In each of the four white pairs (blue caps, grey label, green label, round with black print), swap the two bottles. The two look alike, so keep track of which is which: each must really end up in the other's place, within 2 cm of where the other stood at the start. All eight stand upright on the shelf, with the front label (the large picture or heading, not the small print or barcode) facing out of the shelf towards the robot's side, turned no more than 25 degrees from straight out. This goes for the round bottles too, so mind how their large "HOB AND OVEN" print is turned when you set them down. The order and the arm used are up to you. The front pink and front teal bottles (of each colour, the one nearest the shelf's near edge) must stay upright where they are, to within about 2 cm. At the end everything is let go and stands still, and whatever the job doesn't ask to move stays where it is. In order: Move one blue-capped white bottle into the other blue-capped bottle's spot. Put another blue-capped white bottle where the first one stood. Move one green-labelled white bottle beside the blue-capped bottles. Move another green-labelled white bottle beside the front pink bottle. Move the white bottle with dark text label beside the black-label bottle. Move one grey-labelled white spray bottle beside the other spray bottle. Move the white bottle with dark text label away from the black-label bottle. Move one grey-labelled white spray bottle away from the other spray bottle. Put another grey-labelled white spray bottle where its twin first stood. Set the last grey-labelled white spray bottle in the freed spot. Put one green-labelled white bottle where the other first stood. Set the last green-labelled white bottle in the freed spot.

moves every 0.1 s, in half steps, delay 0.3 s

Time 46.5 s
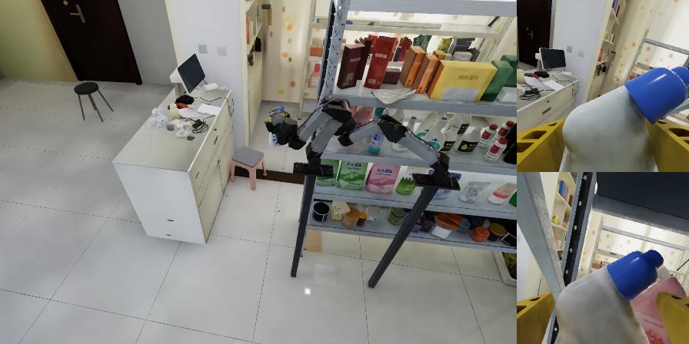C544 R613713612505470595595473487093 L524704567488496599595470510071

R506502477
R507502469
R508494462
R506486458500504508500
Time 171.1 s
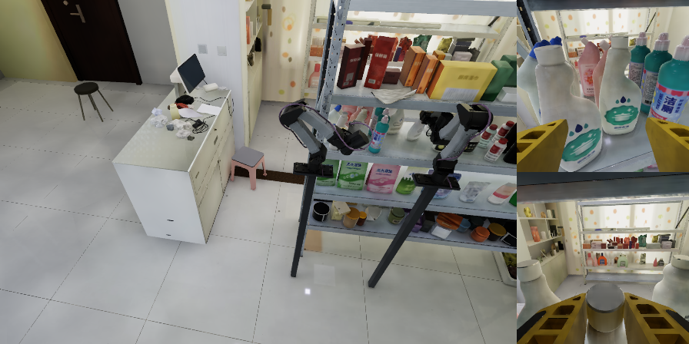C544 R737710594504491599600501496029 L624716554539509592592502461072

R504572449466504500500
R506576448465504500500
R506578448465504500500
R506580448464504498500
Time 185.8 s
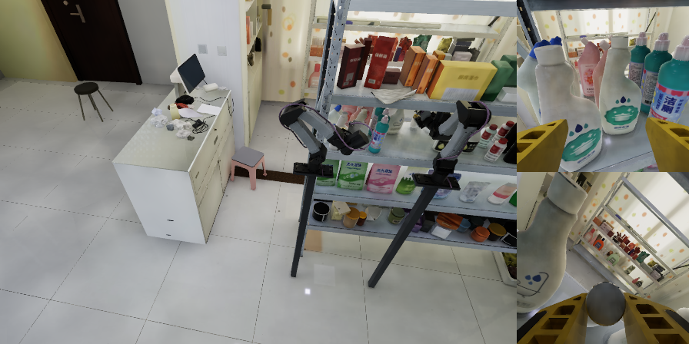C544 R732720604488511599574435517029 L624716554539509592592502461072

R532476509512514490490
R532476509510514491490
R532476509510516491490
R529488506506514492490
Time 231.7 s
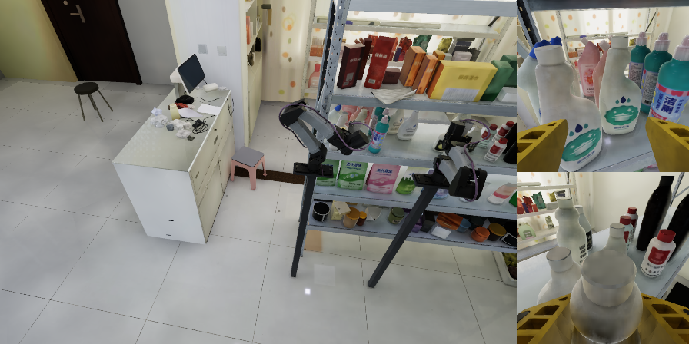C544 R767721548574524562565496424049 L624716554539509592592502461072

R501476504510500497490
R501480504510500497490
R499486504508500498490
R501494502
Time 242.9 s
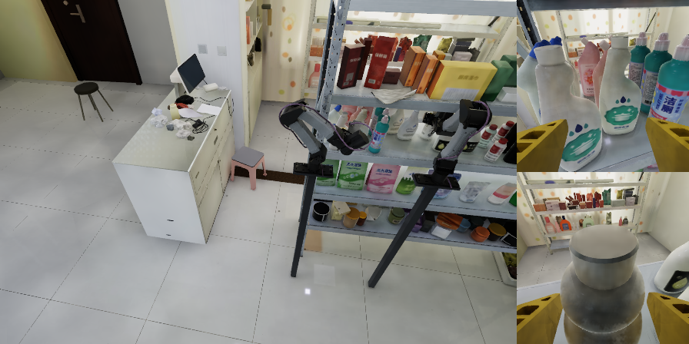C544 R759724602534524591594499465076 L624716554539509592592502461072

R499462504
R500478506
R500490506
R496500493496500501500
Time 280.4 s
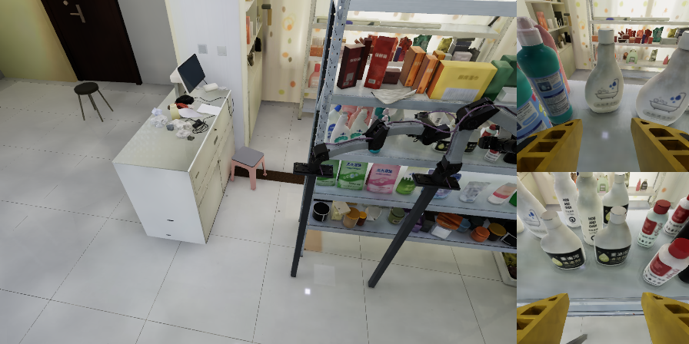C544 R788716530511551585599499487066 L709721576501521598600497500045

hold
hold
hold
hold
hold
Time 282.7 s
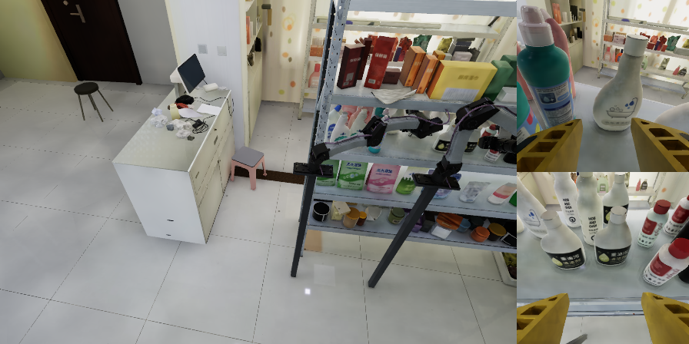C544 R788716530511551585599499487066 L703721590491523597598486513045

L506502515493498496500
L505502517493498496500
L504502520493498498500
L503500518493498498500
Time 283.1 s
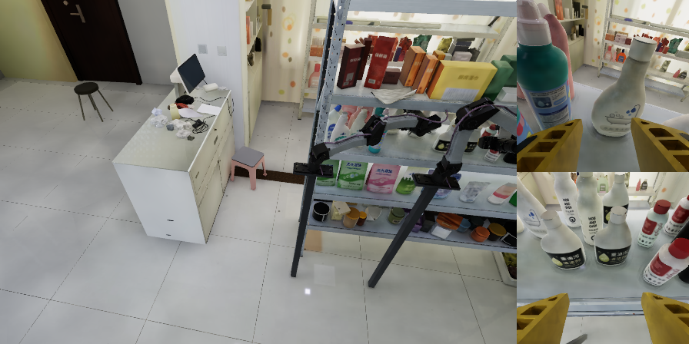C544 R788716530511551585599499487066 L703722593490524597598483514045

L503502512493498498500
L506502505495500497500
L506502500495500497500
L506502500495500497500
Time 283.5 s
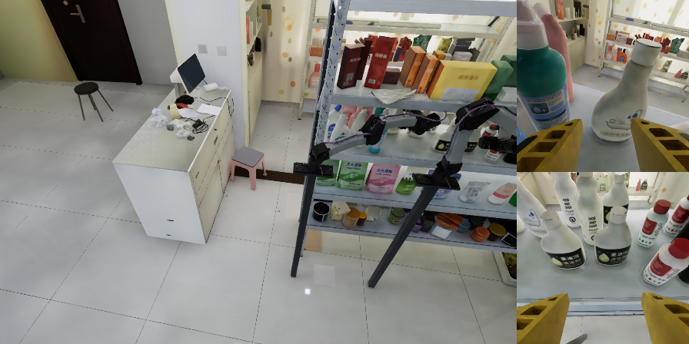C544 R788716530511551585599499487066 L702722596489524596597483515045

L506502500495500497500
L504500501
hold
hold
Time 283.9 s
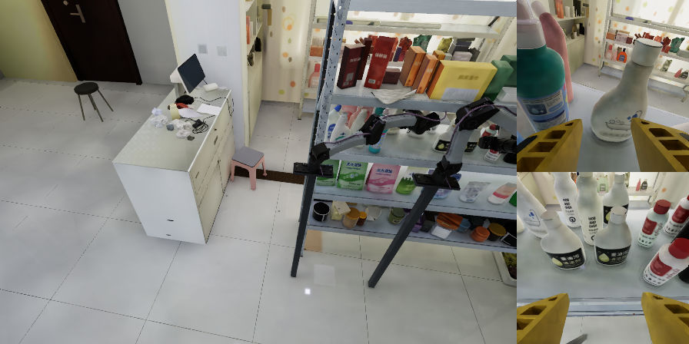C544 R788716530511551585599499487066 L703722596490525596597483515045

hold
hold
L498496501
L498496501
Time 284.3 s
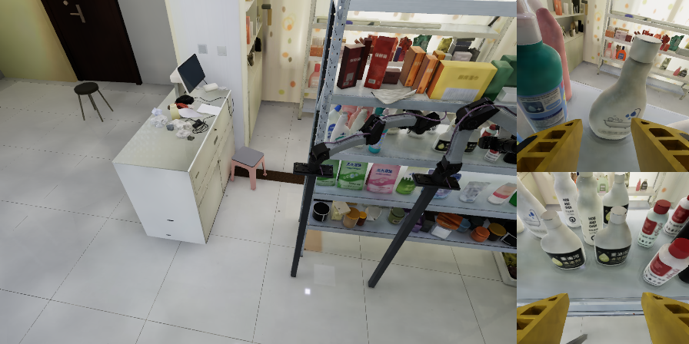C544 R788716530511551585599499487066 L703722596490526596597482515045

L498496501
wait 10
L514496519496504501517
L530494537491510505517
L536490550491514505510
L537490556489516505500
L538492551492518507500
L542494544494520508500
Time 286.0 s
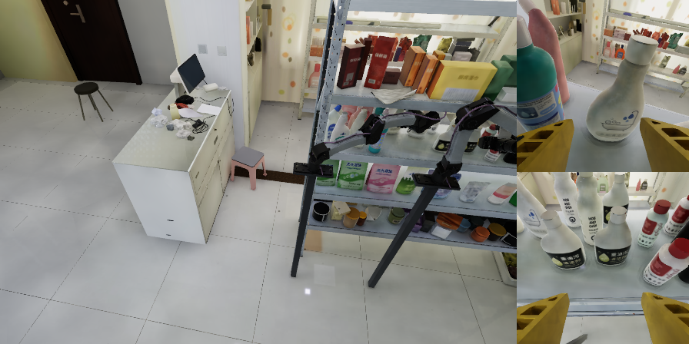C544 R788716530511551585599499487066 L705722600493528596598485512062

L540494536497520509500
L539498532499518511500
L532498532498518513500
L528498531498518513500
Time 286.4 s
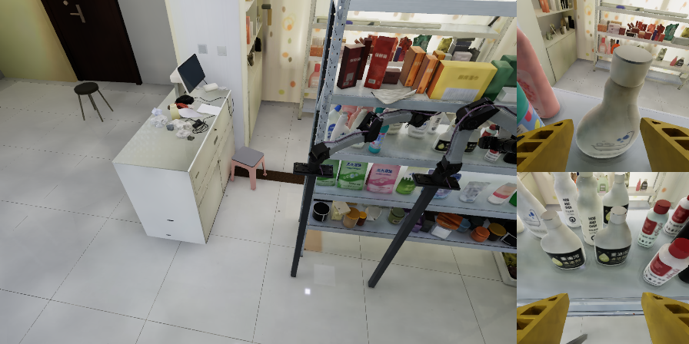C544 R788716530511551585599499487066 L708721609498530595599489505062

L524502524497514511500
L517498522497512511500
L511494522497510511500
L511496516496508507500
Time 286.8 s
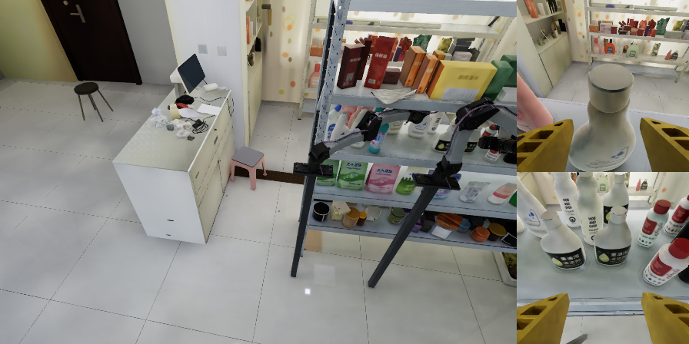C544 R788716530511551585599499487066 L710719614503531595600496498062

L511496509497506503500
L511496503
L514496498
L512496499
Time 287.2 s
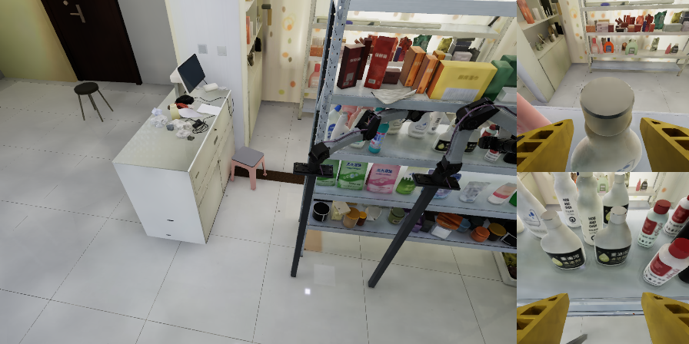C544 R788716530511551585599499487066 L709719617504531595600502495062

L510496497
L503500497498498501500
L499504498497498503500
L499504498
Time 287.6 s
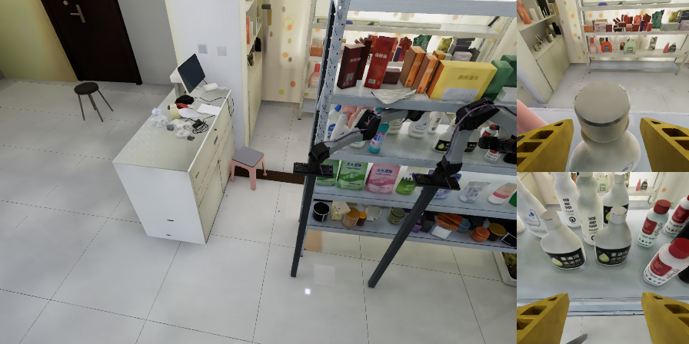C544 R788716530511551585599499487066 L711719617506532595600501493062

L499504498
L499504498
L499504498
L498504499
L498504499
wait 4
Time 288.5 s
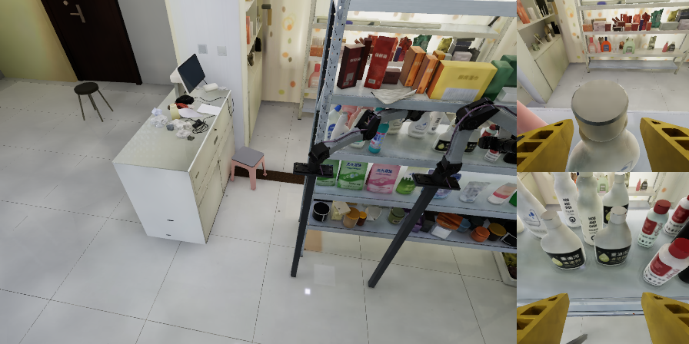C544 R788716530511551585599499487066 L711720617506532594600502493062

hold
hold
hold
hold
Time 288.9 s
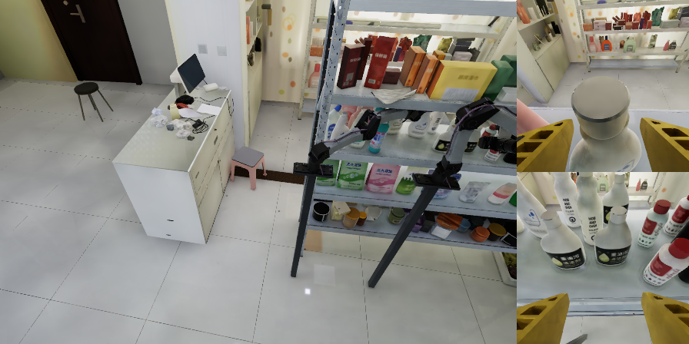C544 R788716530511551585599499487066 L710720617506533594600503493062

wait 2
L500500500500500500460
L500500500500500500460
L500500500500500500470
L500500500500500500473
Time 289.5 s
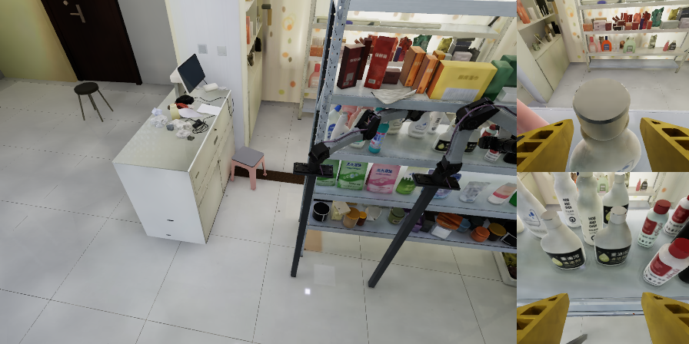C544 R788716530511551585599499487066 L710720617506533594600502493044

L500500500500500500473
L500500500500500500473
hold
hold
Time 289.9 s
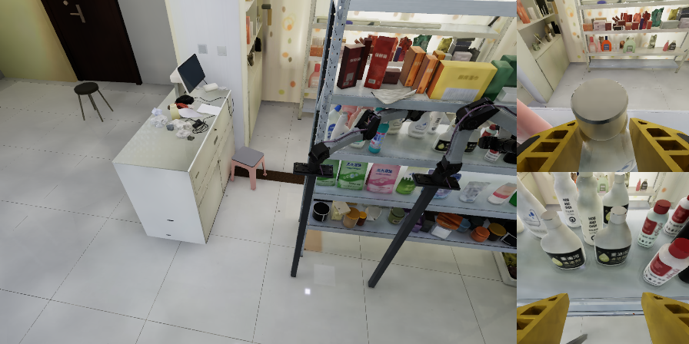C544 R788716530511551585599499487066 L710720617506533594600502493042

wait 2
L490496501502494501490
L482492501504488501490
L476490503507484502490
L472488504507482502490
L470486503507480504490
L470484503509480503490
L472482504509480503490
L473478506511480501490
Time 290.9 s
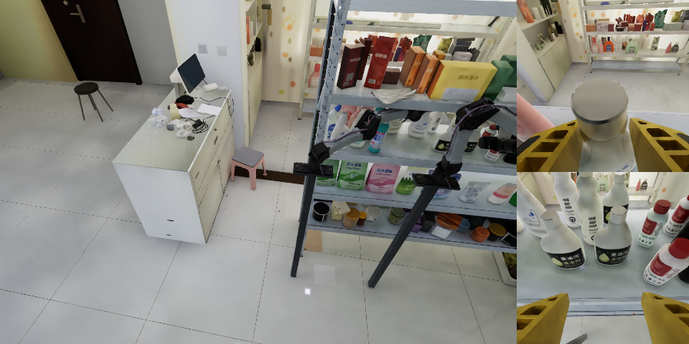C544 R788716530511551585599499487066 L709719616503532595600501496042

L476478505511482501490
L481478506509484502490
L483478505509486502490
L485478505509488502490
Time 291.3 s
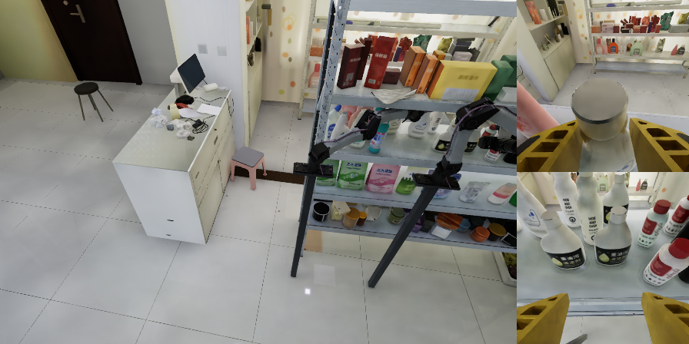C544 R788716530511551585599499487066 L707719616499530595600502500042

L485478505509488502490
L487478504506488500490
L491478505506490498490
L495478504505492496490
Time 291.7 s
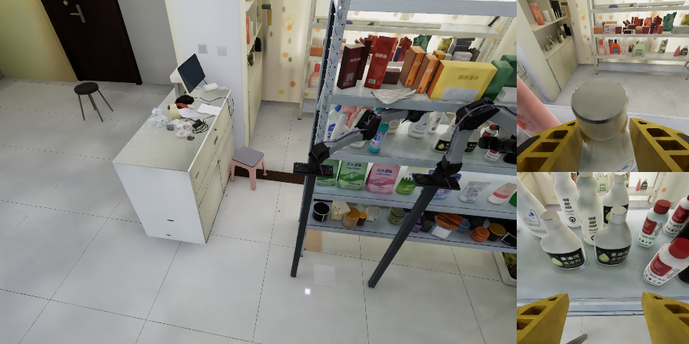C544 R788716530511551585599499487066 L706719617498529596600503502042

L497480505505494496490
L501484504503496495490
L503486503501498496490
L505488503500498494490
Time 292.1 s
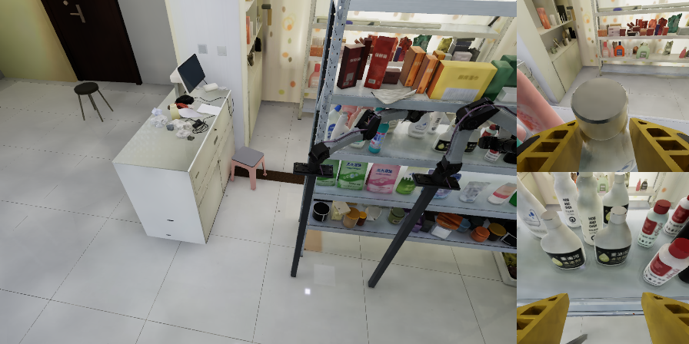C544 R788716530511551585599499487066 L704718617494527596600505505042

L505488503
L502490501501500496490
L502492501
L501494502
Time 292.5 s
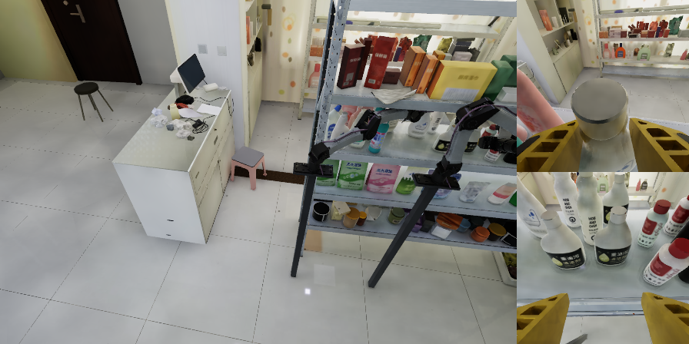C544 R788716530511551585599499487066 L705718617494526596600504505042

L500494500
L500494500
L500496500
hold
hold
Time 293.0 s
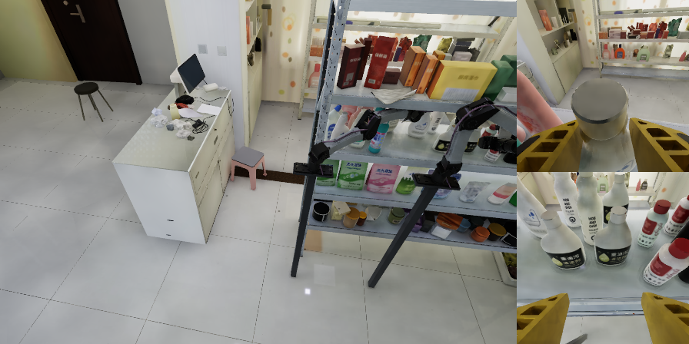C544 R788716530511551585599499487066 L705717617494526596600503505042

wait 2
L500500492506492492490
L497500482512482484490
L491504469517476478490
L486508460518472478490
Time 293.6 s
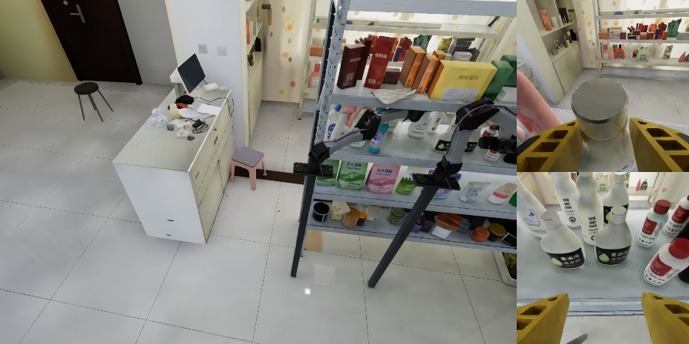C544 R788716530511551585599499487066 L705717617494526596600502505042

L486510446517476478490
L484512438514480483490
L478512432513482488490
L471508431514484492490
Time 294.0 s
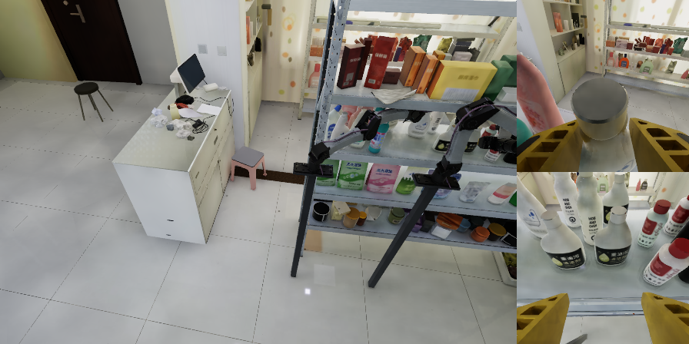C544 R788716530511551585599499487066 L702714614486518597598488516042

L469508430515486500490
L470506427514490506490
L480506427510496514490
L488504424508500519490
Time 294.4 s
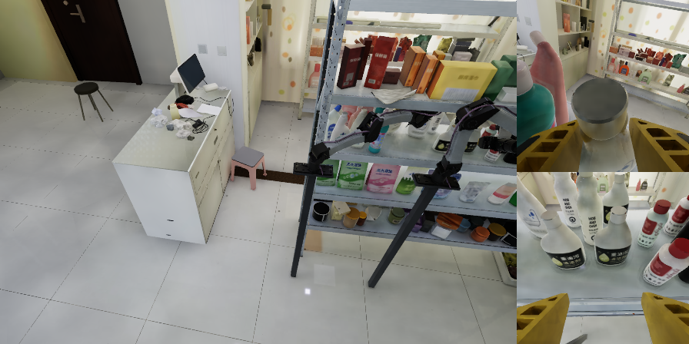C544 R788716530511551585599499487066 L701715605483515598596479519042

L497498426506504521490
L503494426507506525490
L501492433508506527490
L498492438508504527490
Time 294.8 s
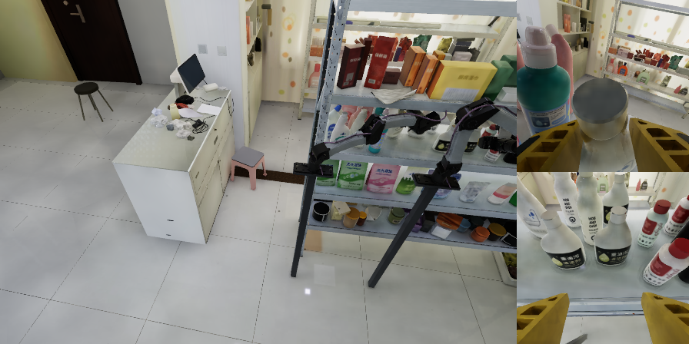C544 R788716530511551585599499487066 L702717594486514598597480516042

L488492447509504529490
L481492456510504533490
L475490466510502535490
L473488473511502536490
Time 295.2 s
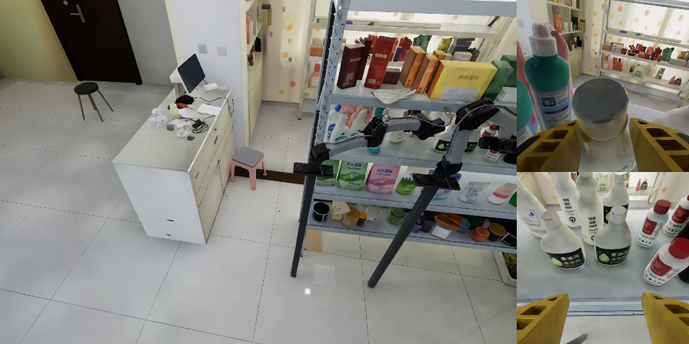C544 R788716530511551585599499487066 L705718585492515599598485510042

L475486478510502533490
L475484480510502528490
L477484478509502522490
L477484478510502518490
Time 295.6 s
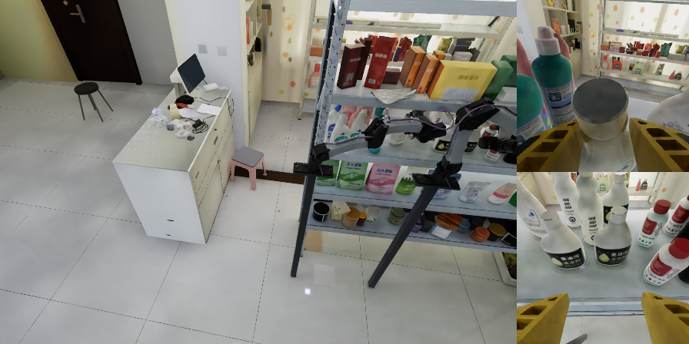C544 R788716530511551585599499487066 L704718581493514599599491508042

L472484469511502507490
L465486460512504497490
L458486450510506491490
L456486442509508489490
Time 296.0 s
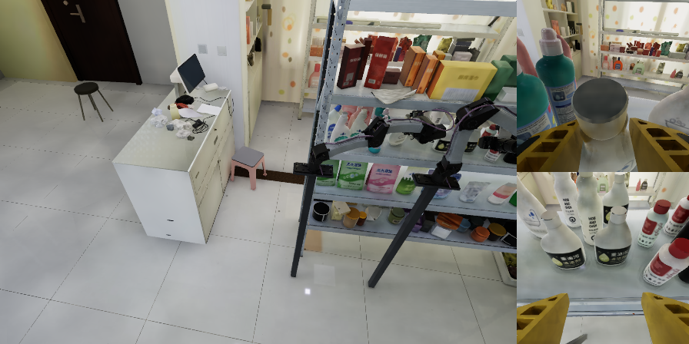C544 R788716530511551585599499487066 L703718579494514599599492508042

L456488442507510488490
L459490445504510486490
L461490453502508487490
L463492459501508489490
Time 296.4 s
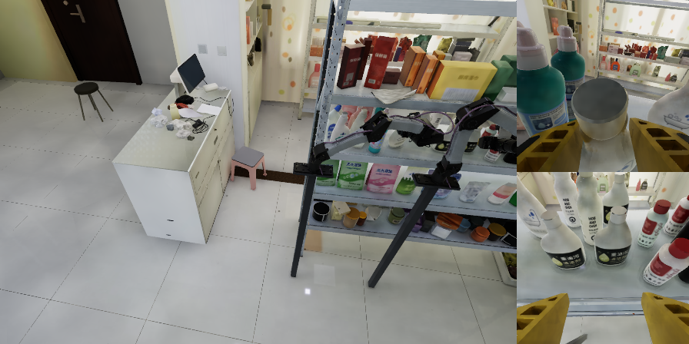C544 R788716530511551585599499487066 L698718572497513599599485505042

L464496463498508494490
L460500462496508499490
L460498458494510500490
L459498452492512502490
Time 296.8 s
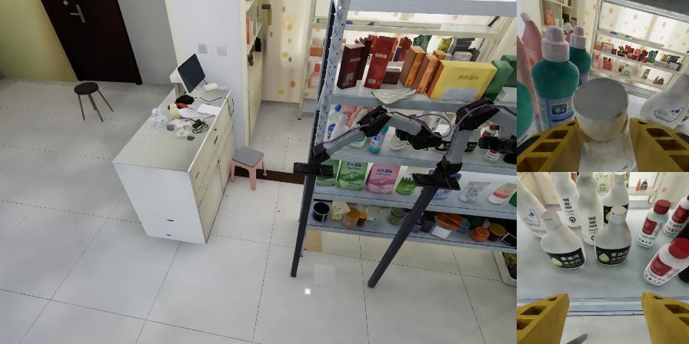C544 R788716530511551585599499487066 L693717566503513599597475501042

L446500439490518509490
L437500429486522517490
L446502443489518520490
L441504449491518528490
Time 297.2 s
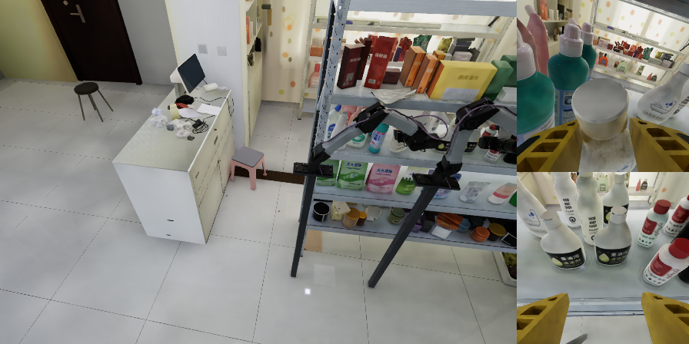C544 R788716530511551585599499487066 L689716559509518598596471497042

L428512455494518535490
L414520455497520545490
R483504520508498498500 L401518463498520551490
R466510539515496494500 L397514464503522551490
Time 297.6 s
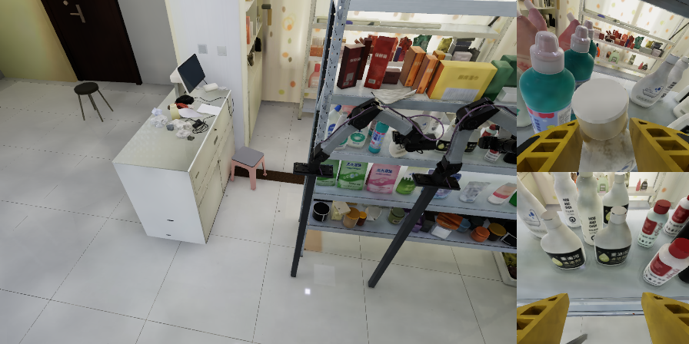C544 R788716530511551585599499487066 L683714550519524595595472488042

R452510556521494492500 L393514469505522553490
R453504560522492491500 L386514482510520555490
R458502556522492491500 L385516492514518554490
R459504552521492494500 L383518499517518556490
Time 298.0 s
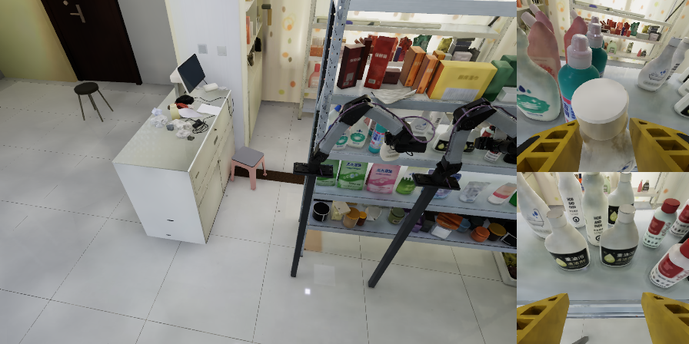C544 R782719534509549587599500490066 L670713543526529592596484478042

R472502540517494495500 L402518502517514551490
R469498543517490495500 L408512500510516535490
R462498549517488495500 L408508498503518518490
R456500549517486495500 L408508498499516511490
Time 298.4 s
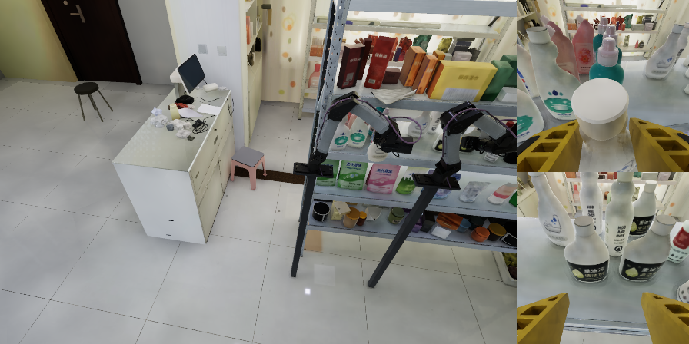C544 R772722542505542590600498495066 L657712542530530590595496470042

R453498552517486493500 L435510500502512514490
R458494554516486491500 L465520502508506519490
R459492560516486491500 L480536502510504526490
R468486560516490489500 L480540502511502530490
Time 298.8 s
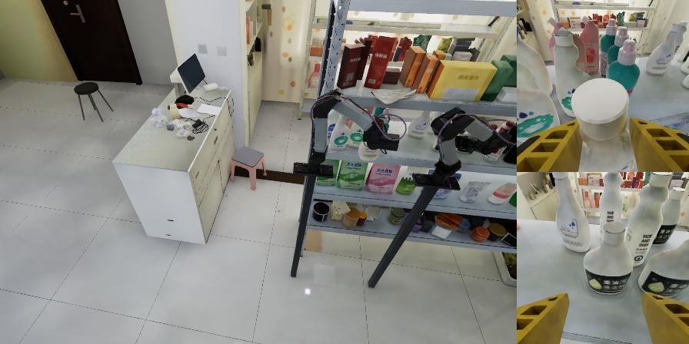C544 R763724549498537593600496503066 L646708541539532587592489463042

R480482558517496489500 L480536502511502530490
R484478557517498489500 L480536502510502528490
R491476555517504489500 L482532503510502526490
R495472554519506488500 L485522505508502521490
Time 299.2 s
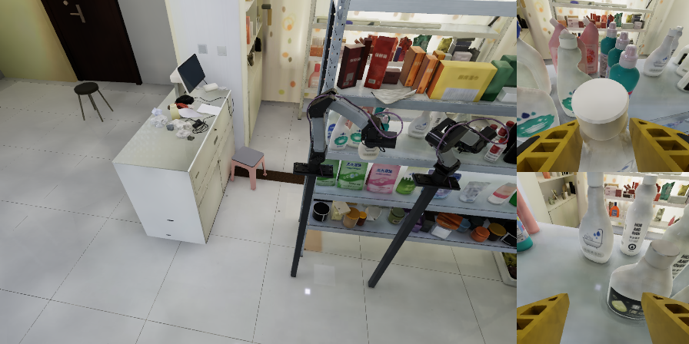C544 R752726558487531594599494516066 L646708541539532586592490462042

R501472552518510490500 L490510503505500511490
R504472549518512490500 L494502502504500505490
R510468547519514492500
R511468545521516492500
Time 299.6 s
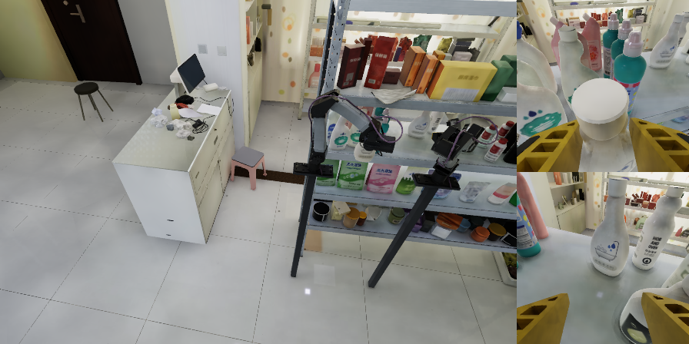C544 R746726565482527595597491521066 L644712541537532587592500461042

R513464544521518492500
R514460546523520493500
R517450551525522493500
R522444552527524494500
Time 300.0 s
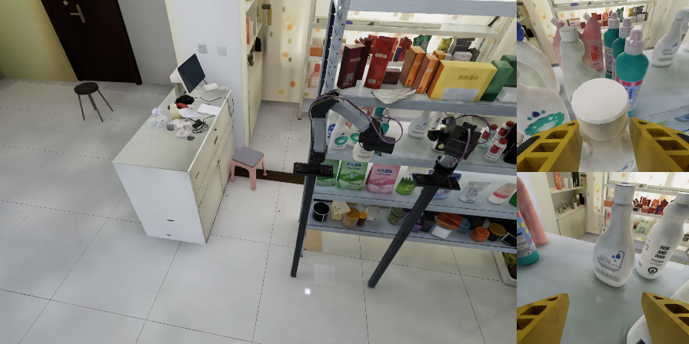C544 R743726571483524596598491519066 L643712541536533587592502461042

R525444543525522495500
R523454535520518496500
R517460528515512495500
R510472526512508497500
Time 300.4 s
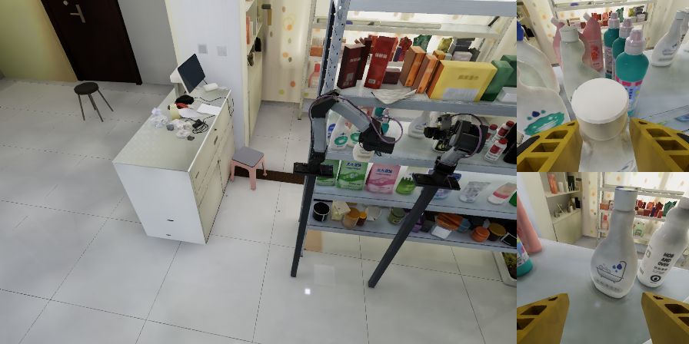C544 R742726577488522597599492514066 L643712541536533587592501461042

R507472525510506497500
R507470525512506497500
R507466525512504497500
R507470525510504497500
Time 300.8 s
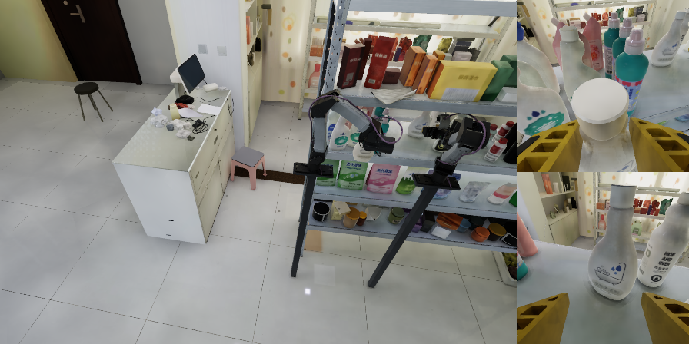C544 R741728579489524597599494513066 L643712541536533587592501461042

R507470525510504497500
R509468522511504495500
R512468519511504495500
R514464519513504494500
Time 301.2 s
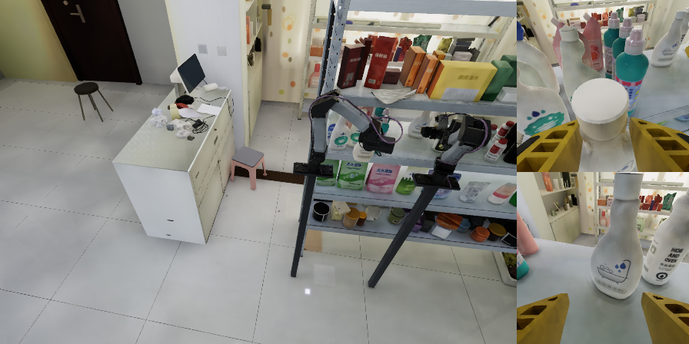C544 R741729580489525596599496513066 L643712541536533587592501461042

R514464519513504494500
R513466517513504494500
R513466517513504494500
R510466514513504494500
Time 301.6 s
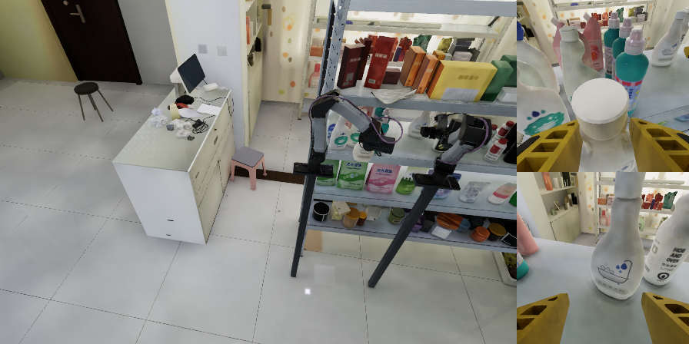C544 R740729580488526596599496513066 L643712541536533587592501461042

R509474510512504497500
R506484505506504498500
R501492502
hold
